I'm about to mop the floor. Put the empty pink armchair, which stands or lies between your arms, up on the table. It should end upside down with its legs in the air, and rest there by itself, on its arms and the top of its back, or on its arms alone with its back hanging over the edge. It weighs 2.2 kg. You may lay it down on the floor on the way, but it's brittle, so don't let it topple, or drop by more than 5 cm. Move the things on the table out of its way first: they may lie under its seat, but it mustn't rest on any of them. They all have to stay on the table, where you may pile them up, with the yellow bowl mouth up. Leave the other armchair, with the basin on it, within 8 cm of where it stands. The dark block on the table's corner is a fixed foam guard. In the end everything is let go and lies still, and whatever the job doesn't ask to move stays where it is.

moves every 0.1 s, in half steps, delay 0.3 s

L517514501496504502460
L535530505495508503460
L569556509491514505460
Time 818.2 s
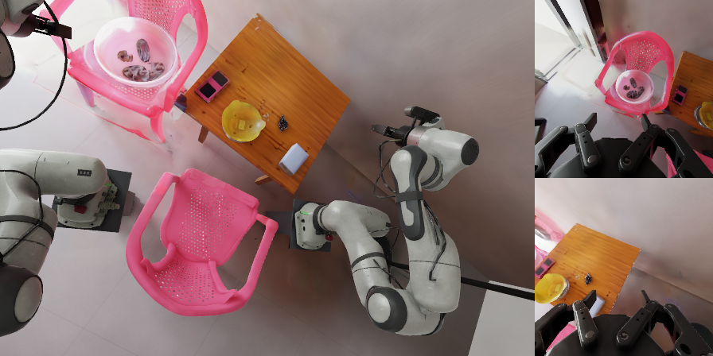C568 R686685331506589546599500486088e652637184 L423680365507587550599498489088e423637213

L587570513488518506460
L597578513485518506464
L594574516488516506473
L593574515491514505483
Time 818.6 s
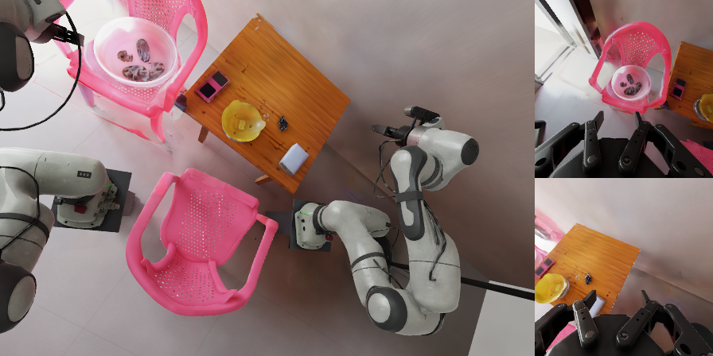C568 R686685331506589546599500486088e652637184 L432688365508589544598501481061e421634217

L594574513491514505492
L594576513489514504500
L596574515489514504500
L596574515491514505500
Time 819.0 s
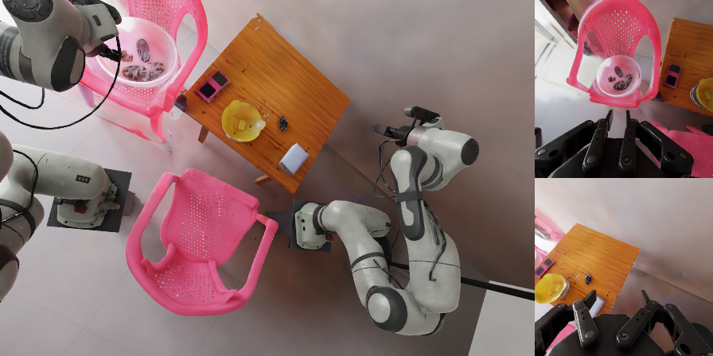C568 R686685331506589546599500486088e652637184 L452705368508593535595503469030e420623231

L594574513491514505500
L594574513488514506500
L593574515488514506500
L593574518489514507500
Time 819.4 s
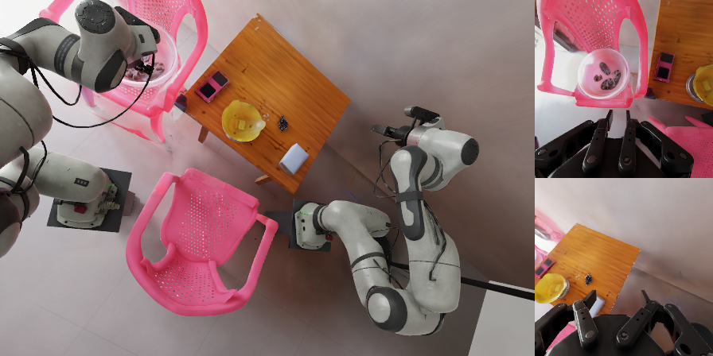C568 R686685331506589546599500486088e652637184 L471721370508596526591504458030e424614251

L593576515491516505500
L591576514488516506500
L590576515487516507500
L592576516485518509500
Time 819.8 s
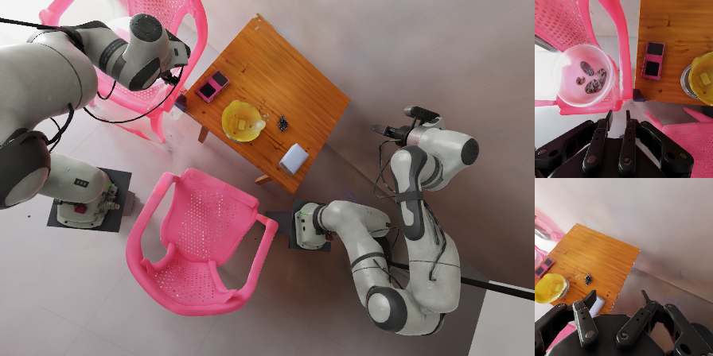C568 R686685331506589546599500486088e652637184 L490737372506598517585504448030e434611275

L593578515485520509500
L571562513487518507500
L551546510489516507500
L521516506495508503500
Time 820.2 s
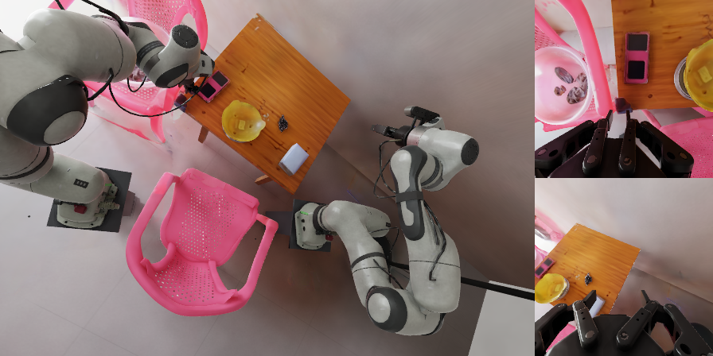C568 R686685331506589546599500486088e652637184 L509753374503600506577502436030e443616300

L507504501
hold
hold
hold
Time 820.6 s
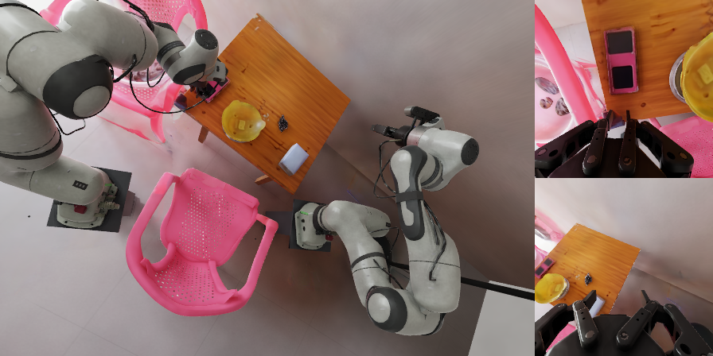C568 R686685331506589546599500486088e652637184 L518761375499600500571500430030e449623312

hold
L501516498
L500534497
L500556497
L502564501
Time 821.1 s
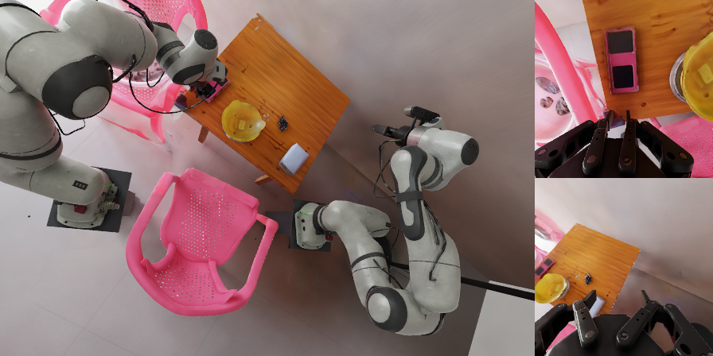C568 R686685331506589546599500486088e652637184 L517761375500600500571500430030e449623313

L502552501
L502538504
L502524504
L502520504
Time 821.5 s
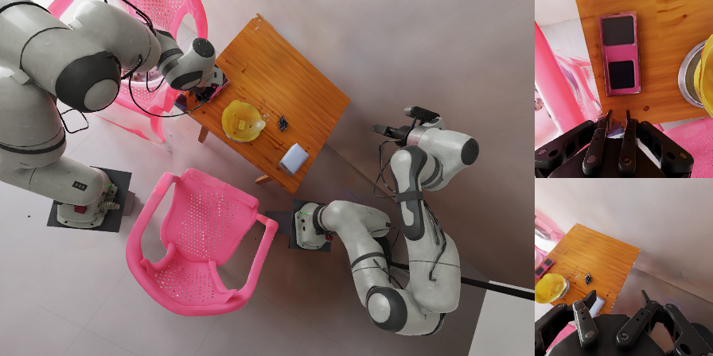C568 R686685331506589546599500486088e652637184 L517772374500600499571500430030e451627317

L502516501
L500510503
L507504508
L514502514
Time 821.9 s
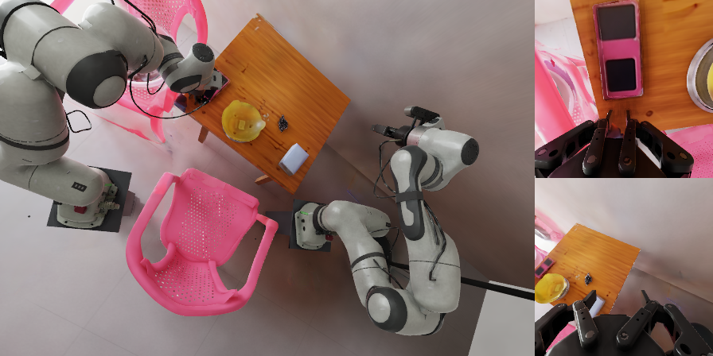C568 R686685331506589546599500486088e652637184 L517777374500600500571500430030e453630320

L519502521
L519502521
L523502526
L528502530
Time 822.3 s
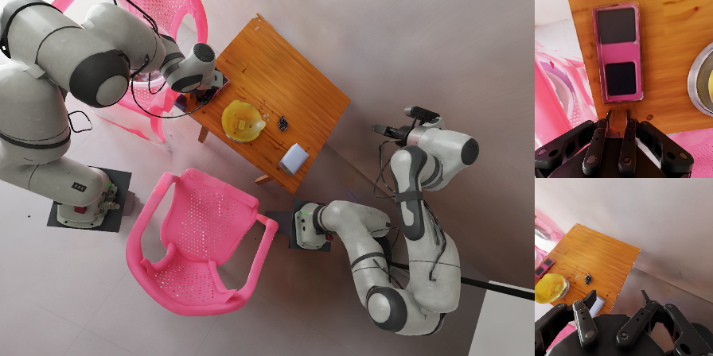C568 R686685331506589546599500486088e652637184 L519778376500600500571500430030e454631322

L533502536
L534502535
L532502533
L531502532
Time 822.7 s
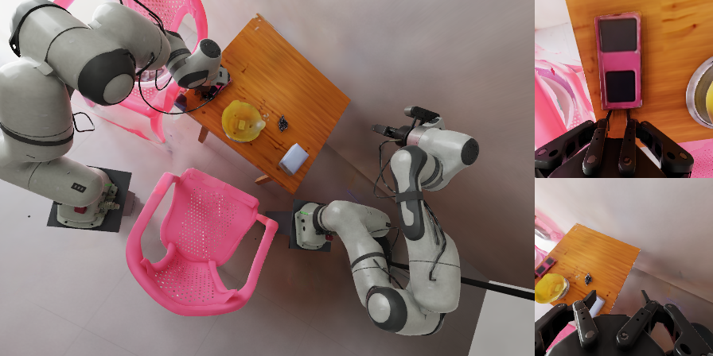C568 R686685331506589546599500486088e652637184 L524778381500600500571500430030e456634324

L530502534
L532502533
L527502527
L519502521
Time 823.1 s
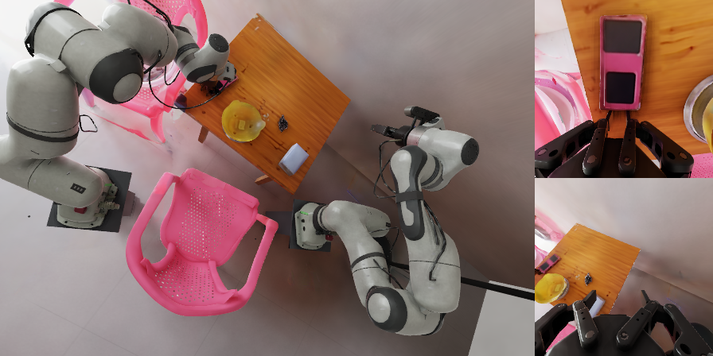C568 R686685331506589546599500486088e652637184 L531778387500600500571500430030e459639328

L502500504
L492498494
L489484488
L490470490
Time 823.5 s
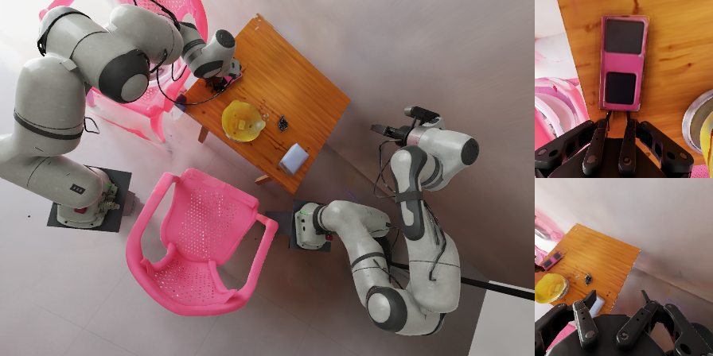C568 R686685331506589546599500486088e652637184 L535778392500600500571500430030e461643330

L492450494
L495442493
L497436498
L498438496
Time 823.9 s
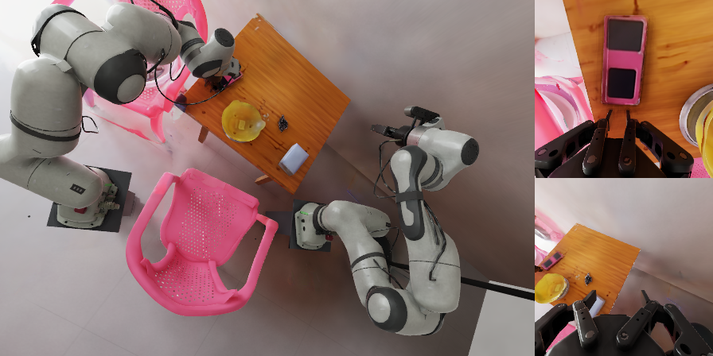C568 R686685331506589546599500486088e652637184 L533774391500600500571500430030e460640327

L498466496
L498490496
L498508499
L502504501
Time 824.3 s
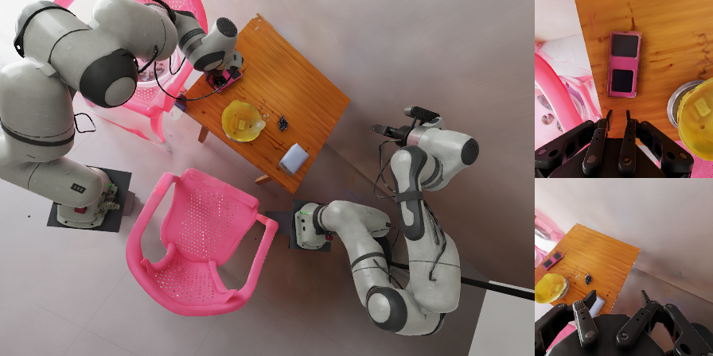C568 R686685331506589546599500486088e652637184 L533762390500600500571501430030e457634323

hold
hold
hold
hold
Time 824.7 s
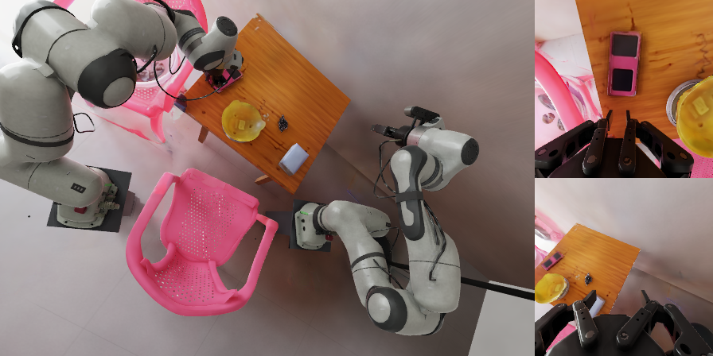C568 R686685331506589546599500486088e652637185 L533761390500600500571500430030e457633323

R491510498494498498500 L498502493500500500540
R484520498488496496500 L498504486500498500540
R470534496481492492500 L496506473501496498540
R462540496477490490500 L495508468502496497540
R450552489470488486500 L494510457502496497537
R444560484465486483500 L494512452501494496528
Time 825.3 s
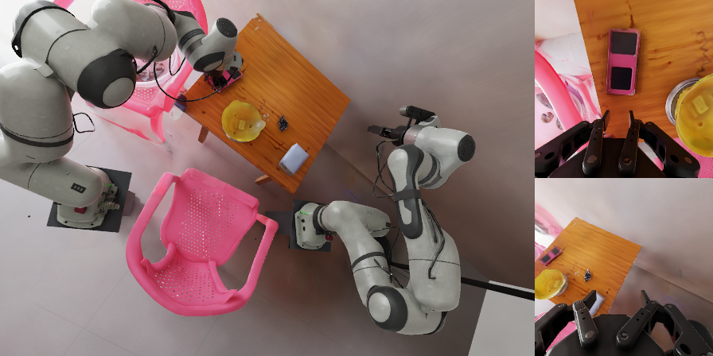C568 R684688330507591541599497489088e653635186 L533762388500600500572500430047e457633322

R441564481464486481500 L495512448501494496520
R441560481465486483500 L494512449504494495511
R441558474466484481500 L495512448504494495500
R440556470468484480500 L494512447504494495500
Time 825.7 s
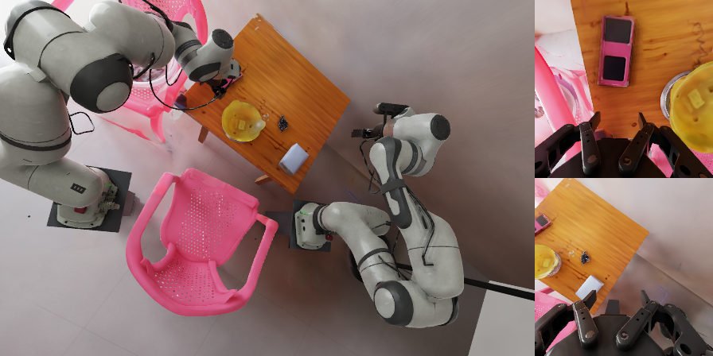C568 R673699327514597521599486501088e654628193 L532764380502600500574499433082e456630319

R439556464469484478500 L491514450501492496500
R440554463469484478500 L491514450501492496500
R441550458470482476500 L493516448499494494500
R441550456471482475500 L494514447501494493500
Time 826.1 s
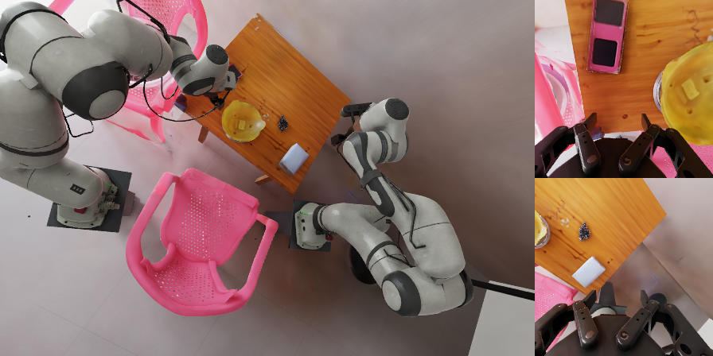C568 R661712320526597500595475518088e655621204 L531767369505600502577498436088e455626314

R443546447476480473500 L491516450501492493500
R442546444477478471500 L489518450499492494500
R444542438480478471500 L489520450497492495500
R444540432481476472500 L490520451497492495500
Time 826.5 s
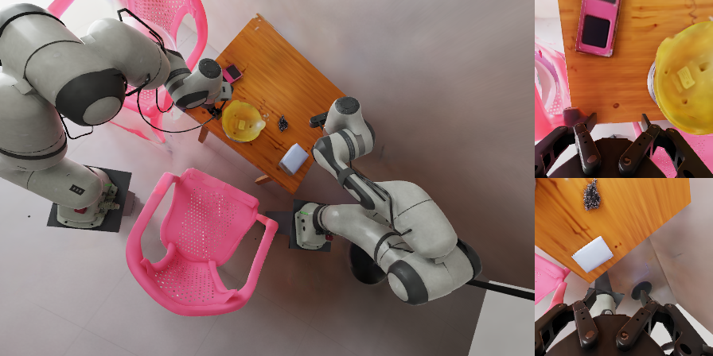C568 R649723311543589484586465538088e654615217 L529770358508600502580494440088e454624311

R449536426483474474500 L487520452497492495500
R451532423487472472500 L486522453495492493500
R455528416490472471500 L483524454493492492500
R454526413490470474500 L482526458492492494500
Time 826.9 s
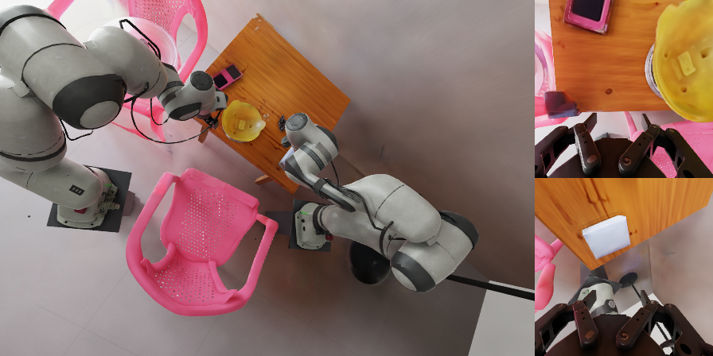C568 R638732297563575481569457558088e651612229 L527775348512599500583490445088e454624310

R461518408493468477500 L481528457492492494500
R463514405497464478500 L482528458491490495500
R470506402501462480500 L478526460491490495500
R474504400502462484500 L479524463490490497500
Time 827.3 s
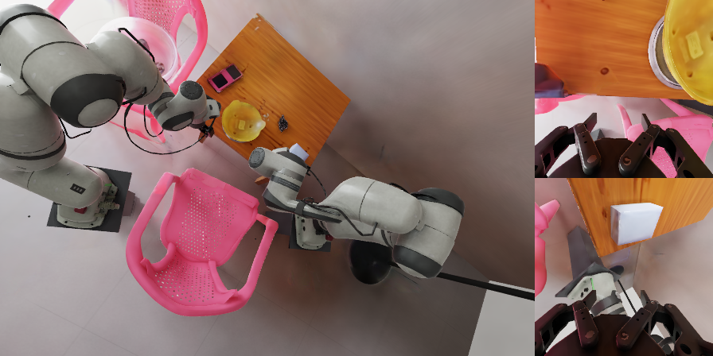C568 R629738278579561492545451575088e646612240 L523780339516599496585484450088e454624311

R482498407504462488500 L479522465488490496500
R486496405507460491500 L477520464488490496500
R492494410509460495500 L476518469488490496500
R497492413511460499500 L476516469488490498500
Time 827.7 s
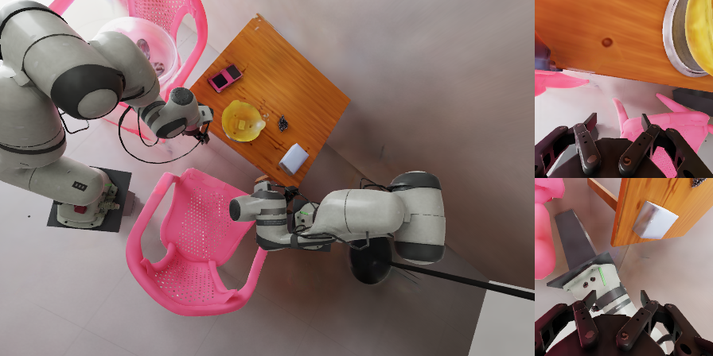C568 R623740258585550515516447583088e640613248 L519785331518598490588479458088e453626315

R502494423513462500500 L478512470487490500500
R506494425514460501500e450520496 L478510470486490499500
R508500432515462504500 L477506471484490500500
R508504438515462507500 L476506476484490500500
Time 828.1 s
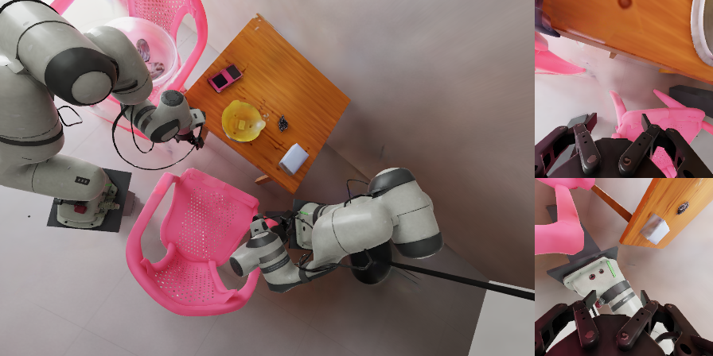C568 R622738240578545543490441580088e633616250 L514789324521596482591475467088e449629321

R510508442515462510500 L479504475486490502500
R512512443514464511500 L480502474484490500500
R508520448514464511500 L479500475484492500500
R506524451513464513500 L481500479483492502500
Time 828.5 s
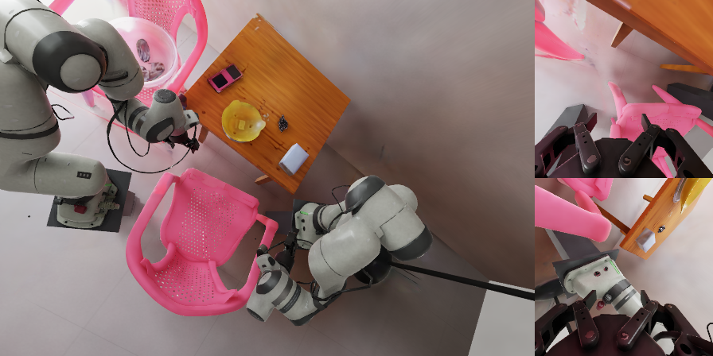C568 R624739226560542568470433568088e623620246 L509790319522594474593472477088e443631326

R503534451514464514500 L482500478483492502500
R500538452513464516500 L483498476482492501500
R494552452512464517500 L483498479482490501500
R493560454511464519500 L481498482480490502500
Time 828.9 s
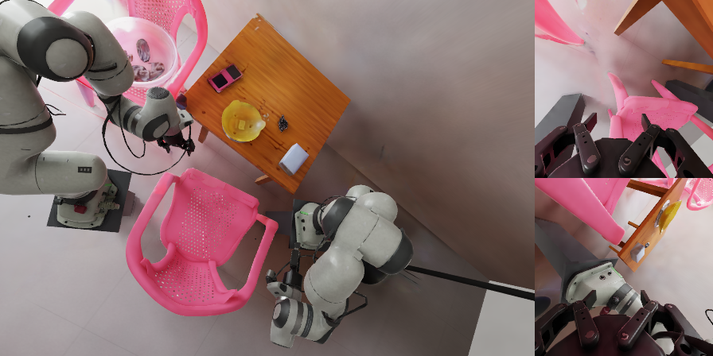C568 R627743215535539585461424551088e612628235 L505791314522591464595471486088e437633330

R482570458512464520500e484570395 L485498480479492501500
R478578457512466520500e495576391 L488496480479492501500
R468592457511466522500 L485498483477490500500
R461598462510466523500 L486498482477490500500
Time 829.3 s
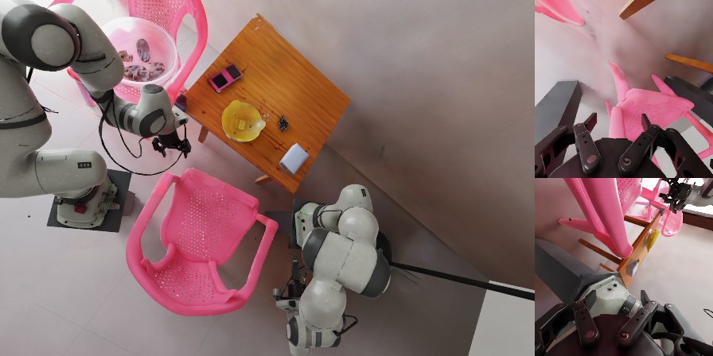C568 R626754206506534594460415534088e606640217 L502790310524585454596471497088e430635333

R450606470510466523500 L488498483476492499500
R444610474510466523500 L487498484477492500500
R436608477508468522500 L488500486477492500500
R431604481508468522500 L490500484477492500500
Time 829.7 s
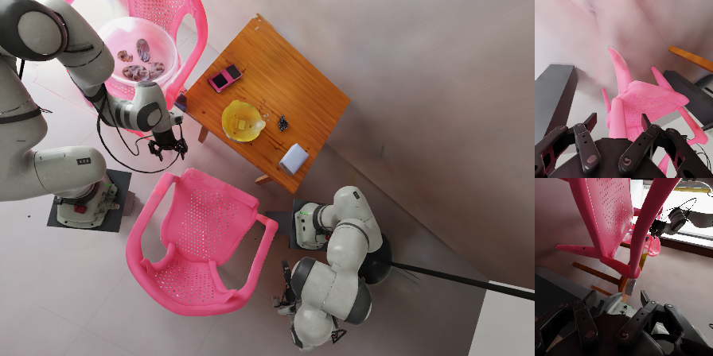C568 R619772199477526594467407518088e606657196 L499790306527577442596472508088e423639337

R423600485508468522500e538594446 L491500485476492499500
R420600488508468522500e539598454 L490498487476492499500
R417596488507470521500 L490498487474490497500
R416594490506470518500 L490498487476490499500
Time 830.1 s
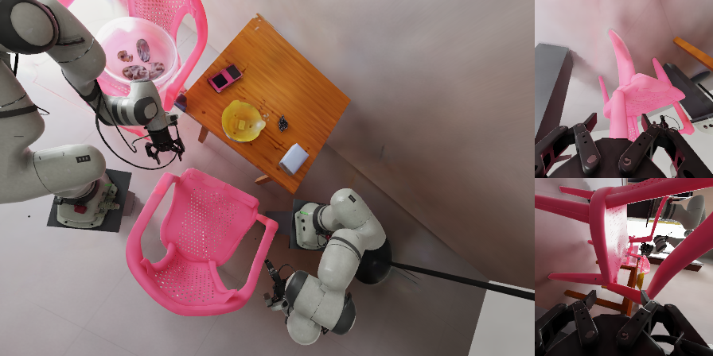C568 R605794195451515586480402506088e611678182 L497789302531566432595474518088e417645340

R423576495504476514500 L493500489478492498500
R438562494503480510500 L495500491483496499500
R459538493502488507500e501548508 L498502493487498500500
R469528494502490504500e496540512 L497502495490496500500
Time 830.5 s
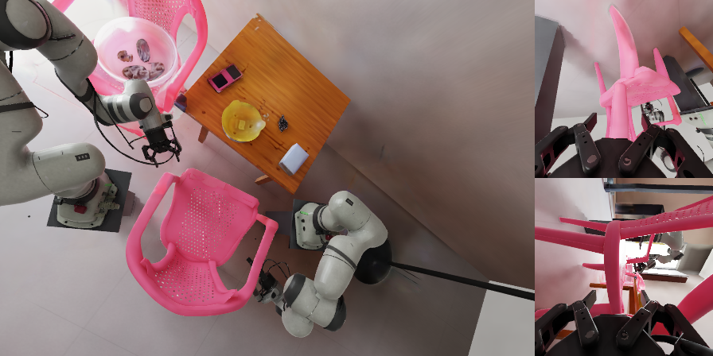C568 R589813194432503574494400498088e618697176 L495789300537553424593477529088e412651344

R484516500 L495502496
R494508501 L497502498
R501498496
R502498497
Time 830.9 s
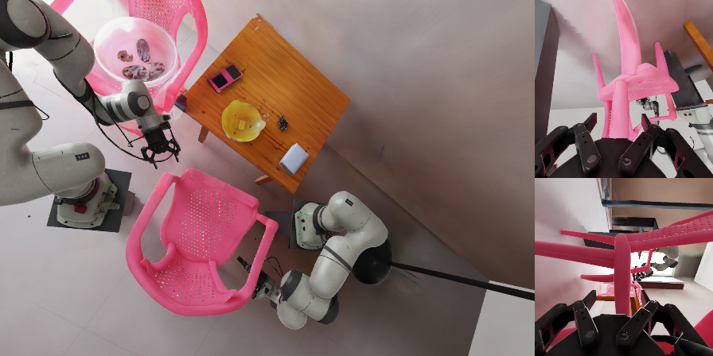C568 R580821193426498567499400496088e619707177 L495788299540546420592479534088e410655345

hold
hold
hold
hold
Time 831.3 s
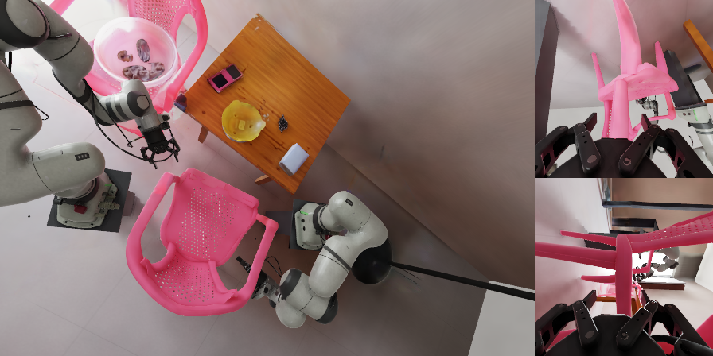C568 R580821193426498567499400496088e618708177 L494788298540545420592479534088e410656346

hold
R486500512 L508510486
R470500525 L516518470500502500500
R448502543 L528532448
R439504551 L533538442
R450504544 L527532453
R465502531 L517522465
R482500514500500500460 L508512483501500498460
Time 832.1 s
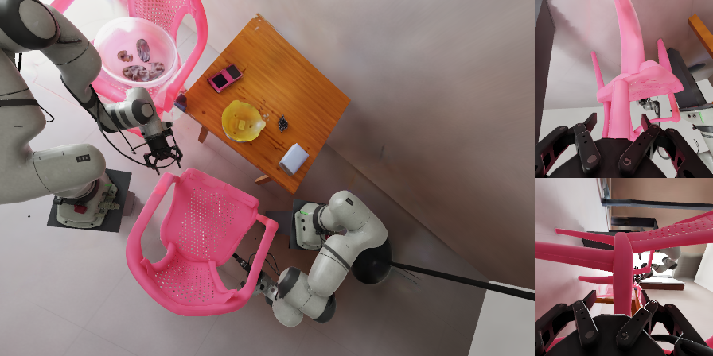C568 R573821199426498567499400495088e615706179 L498793291539545420592479533088e413661348

R487500510500500500460 L507508488501500498460
R492504507500500500460 L505504494500500500460
R495504503500500500460 L502500497500500500460
R498504499498500499460 L502500501500500500460
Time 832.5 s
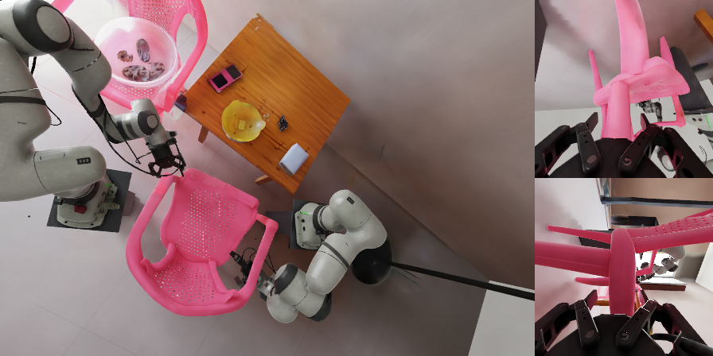C568 R567821204426498567499400496080e611705182 L501797284539545420592479533080e416667351

R498504499498500499460 L500500503500500500460
R498502499500500500460 L500500503500500500460
R499502502500500500463 L500498503500500500460
R499494502500500500465 L500490503500500500460
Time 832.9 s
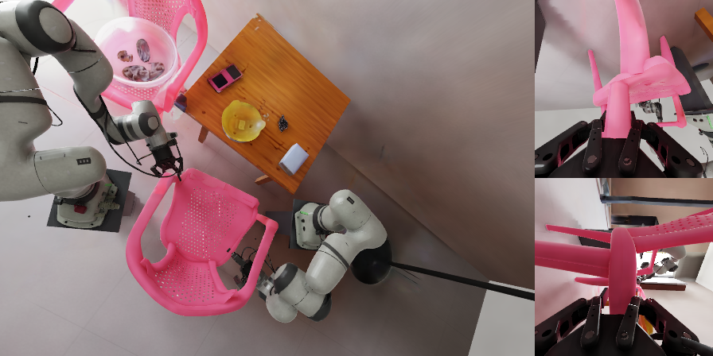C568 R566821205426498567499400496041e611705182 L502798283539545420592479533047e417668352

R499486502500500500465 L500482503500500500460
R499470502500500500465 L500466503
R500454497 L500452497
R499448494 L499450494
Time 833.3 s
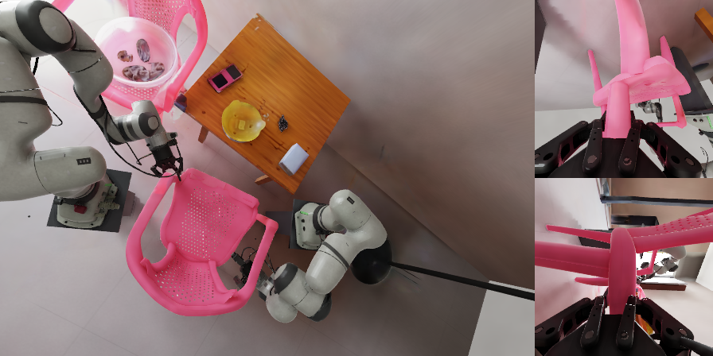C568 R566821205426498568498400496036e611704182 L502797284539546420592479532046e417667351

R501452496 L500460497
R502470497 L501476498
R502480497 L501486498
R501484496 L501490498
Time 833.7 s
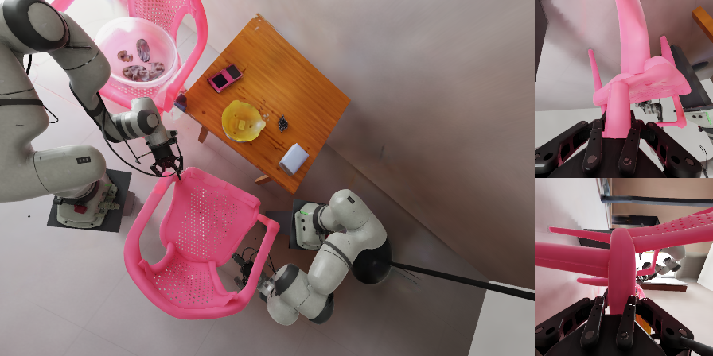C568 R565816205426500568497400496036e609699183 L502791284538546420592479532046e416661349

R501484496 L501490498
R501484496 L501490498
R501484496 L501490498
R501488498 L500494500
R500492500
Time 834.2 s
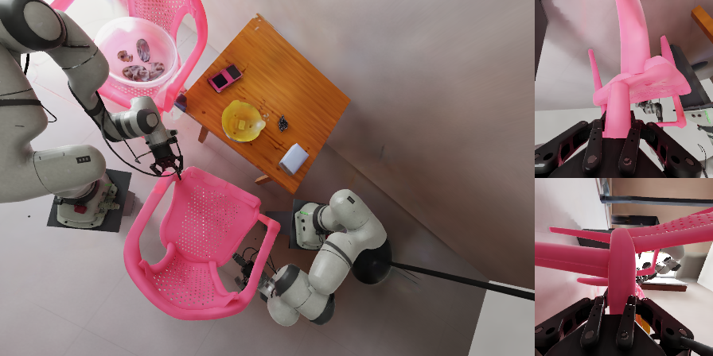C568 R566814205426500568497400496036e609697183 L502790284538546420592479532046e415660349

R500496500
R500496497
hold
hold
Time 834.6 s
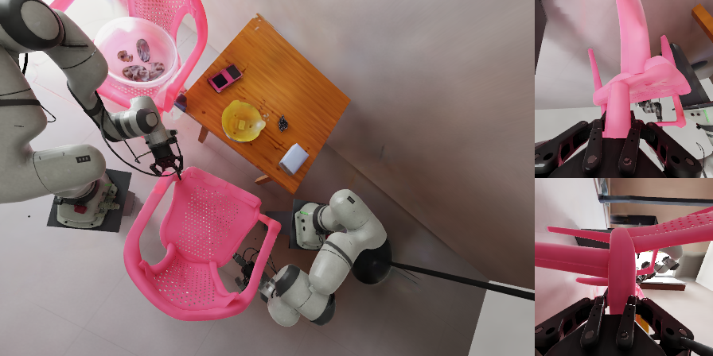C568 R566813205426499568498400496036e609697183 L502789284539545420592479532046e414660348

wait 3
R495486496497500500490 L499494502497500500490
R493472492494500501490 L497486500494500501490
R487444487488502503490 L494470498488502503490
R486428486483502502490 L493462499485502503490
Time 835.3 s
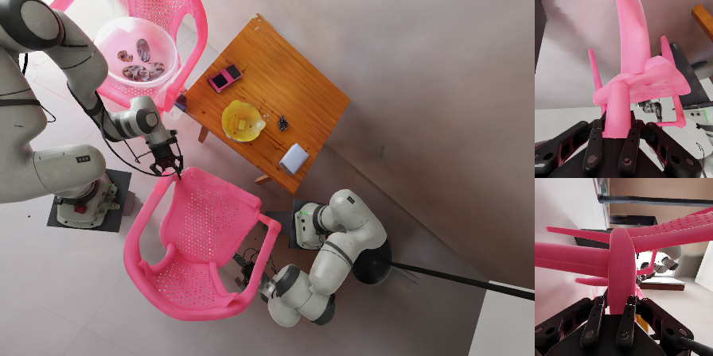C568 R566812205426498568499400496036e609695183 L502789284539545420592479533046e414659348

R481402482478504503490 L491450498479504504490
R481388479475504503490 L490444497476504504490
R479380478473504504490 L489438494473504504490
R481384482475504503490 L489440494476504504490
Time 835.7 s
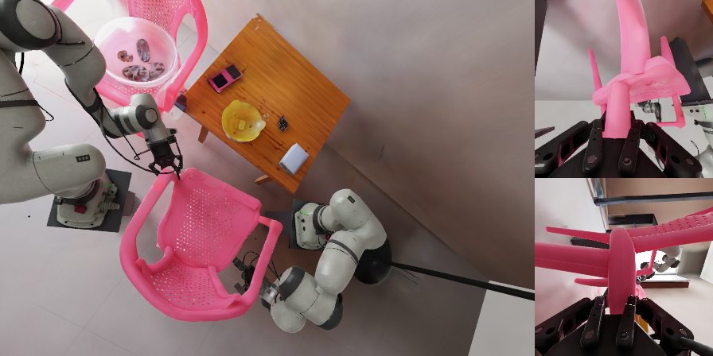C568 R563800202427502568501400505036e608682185 L501783283537539415593484533046e414657347

R483386486476502504490 L489440494476504504490
R481384485473502504490 L489440494476504504490
R482380488473504504490 L489442494473504504490
R480380489473504504490 L489442494475504503490
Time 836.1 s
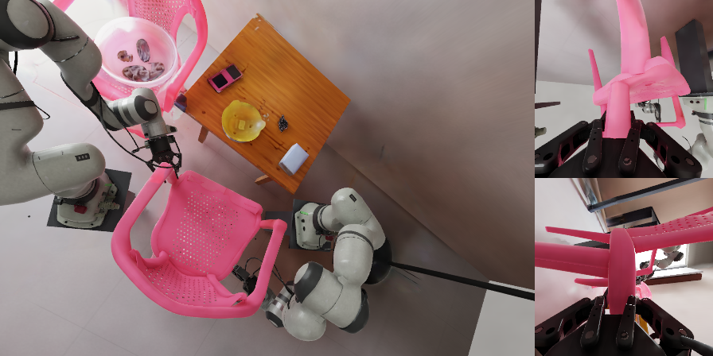C568 R558776197429512569505403522036e610655194 L499770282533525409594493533046e412653345

R479380494473504504490 L488444496475504503490
R478380495473502504490 L487442497473504504490
R479378501473502504490 L487442500473504504490
R479378504472502503490 L487444500473504504490
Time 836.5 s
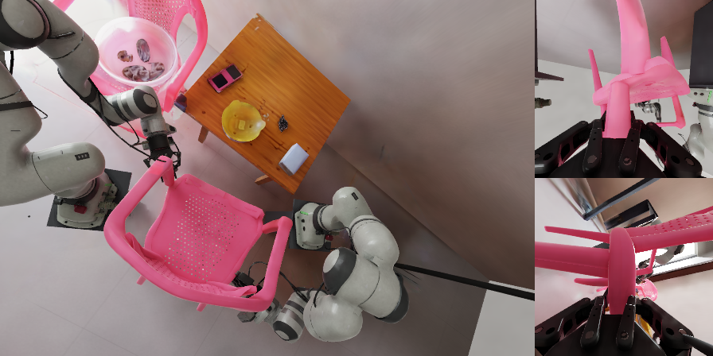C568 R555751195430521568510408539036e620633208 L497759281531509405595503531046e411652344

R480380509471500505490 L488448503473504504490
R479378514471500505490 L486450504471504505490
R481382524471500505490 L488454508471504505490
R482382529471500505490 L488456511469504504490
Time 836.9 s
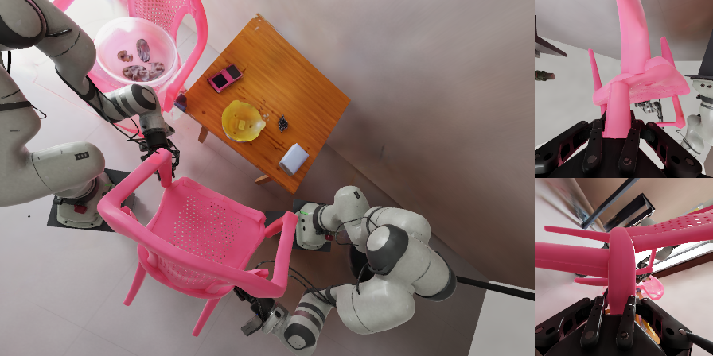C568 R551726196431531565514418555036e641616223 L495747280528493404595512527046e410652343

R486384540469498506490 L490458515469504504490
R488384547469496506490 L491462518469502504490
R494390556469496506490e631526553 L494466521469502504490
R496394560469496506490e620536549 L495470522468502502490
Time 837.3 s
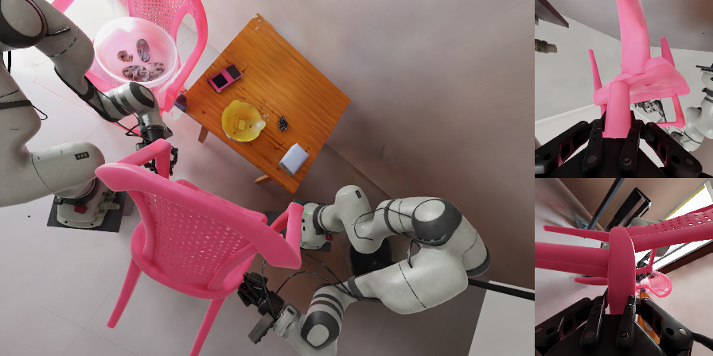C568 R549702203431542560519431570036e667611236 L493738282527475407595521522046e409655345

R499398568469496506490 L497474526468502502490
R502400575468494508490 L499476527468500502490
R505406583468494508490 L499478530468500502490
R508410586470494509490 L504480531468500502490
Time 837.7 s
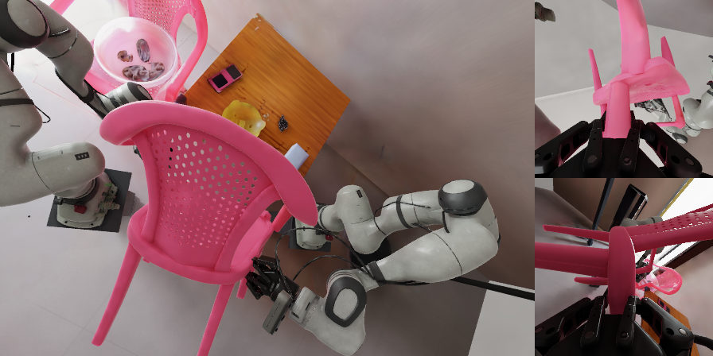C568 R550682217430551550521448583036e693616249 L492731287528456415594529517046e407662348

R510418590470496509490e569560542 L508484532469502501490
R512420591468496511490e561560536 L509484530469502501490
R517424598470496512490 L508484532469500504490
R518428603470496512490 L508484532469500504490
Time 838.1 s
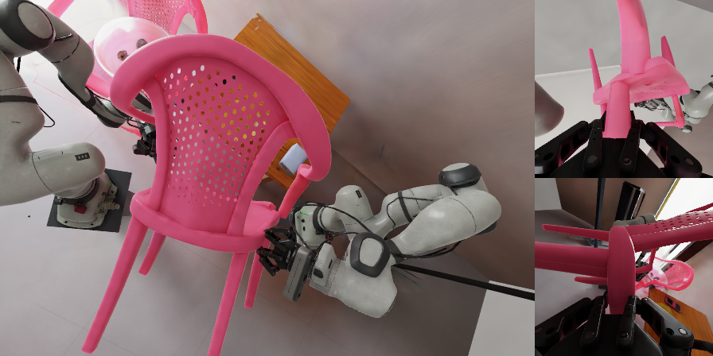C568 R554667236429559538522468592036e709628262 L494727294531440426593535511046e406671350

R522438607472496513490 L512488533469500504490
R524442608472496513490 L517492534468500502490
R530448610472498516490e539564515 L520494533468500502490
R530452613472500516490e535558505 L520492533469502504490
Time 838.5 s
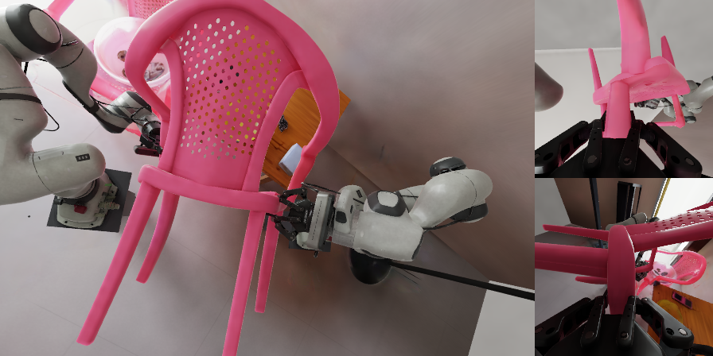C568 R559656257426563524523490597036e721642270 L496725301534427440591541503046e407679352

R535460617472502516490 L521494537469502504490
R538468619474502517490 L523496536471502505490
R542476618474502517490 L525500533469500506490
R545482617474502517490e522546492 L525500533469502506490
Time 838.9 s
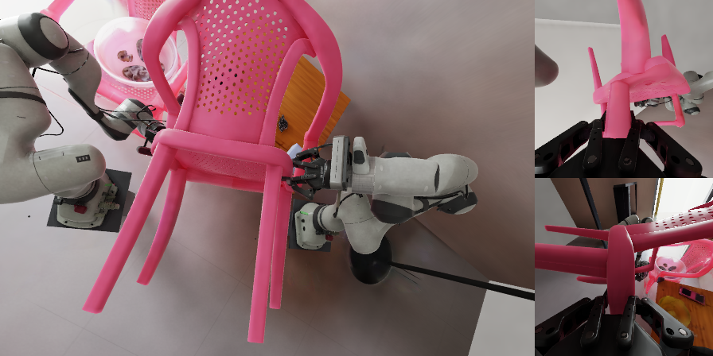C568 R567652280423563510522512597036e729656275 L501724309538418457589545494046e408687353

R548488617474504517490e521532476 L528500535469502506490
R551494619474508517490 L531502535469502506490
R553506616476508517490 L532506533471502508490
R556512616475508519490 L532508530474502507490
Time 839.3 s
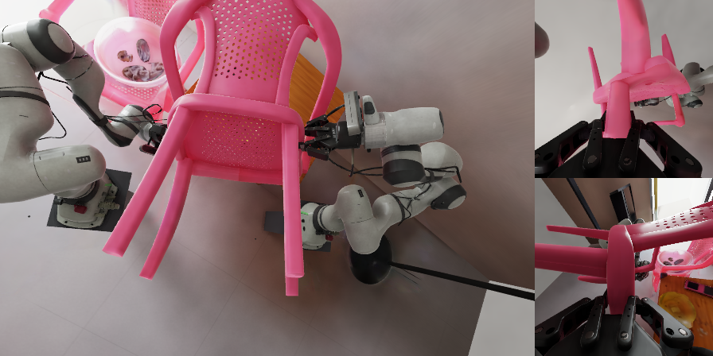C568 R577653302419559496520534592036e733670278 L506725317543414475586548483046e409692354

R560520614475508519490e515514471 L532508530474504507490
R562522608475510519490e515494458 L538508530473504509490
R566532603478512515490 L540510529473504509490
R566536603478514515490 L539510528474504510490
